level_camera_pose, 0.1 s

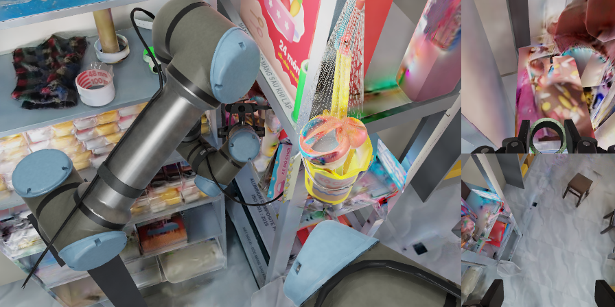R 349 540 194, 35 89 30, 65 0 -76, 88. L 30 1056 823, 0 68 73, 100 -1 1, 36. Camera 1197, 0 82 57, 100 0 0
R587635299535589530565500424088 L508764456500568573600499501036

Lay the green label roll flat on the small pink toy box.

L509768458500569572600499501000
